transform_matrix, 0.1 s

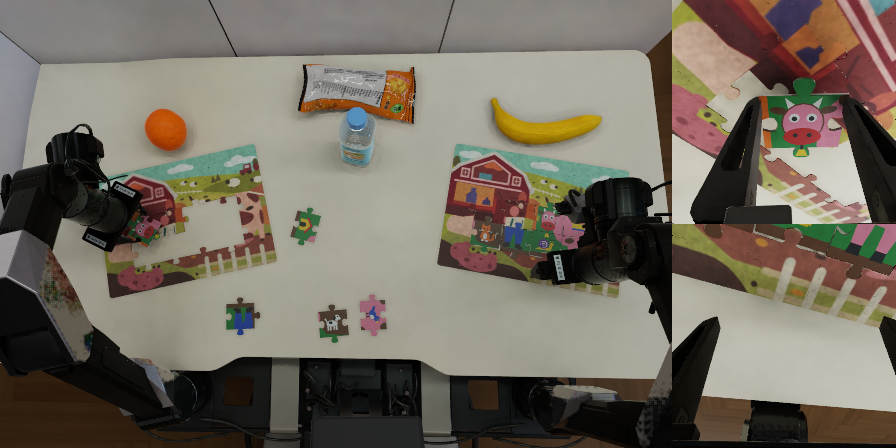R 222 -331 68, 0 1 -100, 11 -99 -1, 97. L 301 400 40, 0 1 -100, 90 -43 -1, 49. Camera 147 -2 849, 19 5 -98, 1 -100 -5
right matrix: 0.994 0.113 0.003 0.222 0.113 -0.994 0.010 -0.331 0.004 -0.009 -1.000 0.068; gripper: 0.097
left matrix: 0.430 0.903 -0.004 0.301 0.903 -0.430 0.008 0.400 0.005 -0.007 -1.000 0.040; gripper: 0.049

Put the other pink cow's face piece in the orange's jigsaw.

right gripper: 0.098
left matrix: 0.581 0.814 -0.005 0.311 0.814 -0.581 0.000 0.374 -0.003 -0.004 -1.000 0.041; gripper: 0.043
